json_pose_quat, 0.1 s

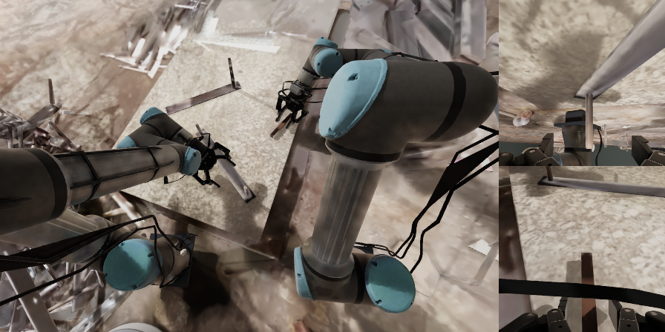R 553 -88 19, -50 40 -77, 62 78 0, 48. L 279 112 93, -45 -77 -45, 86 -50 0, 88. Camera 60 -7 758, 37 6 -93, 6 -100 -5
{"right": {"position": [0.553, -0.088, 0.019], "rotation": [0.320, -0.308, -0.889, -0.112], "gripper": 0.048}, "left": {"position": [0.279, 0.112, 0.093], "rotation": [0.262, 0.738, 0.423, -0.455], "gripper": 0.088}}

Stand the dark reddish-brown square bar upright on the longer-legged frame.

{"right": {"position": [0.552, -0.088, 0.019], "rotation": [0.323, -0.306, -0.889, -0.109], "gripper": 0.008}, "left": {"rotation": [0.262, 0.739, 0.423, -0.454]}}
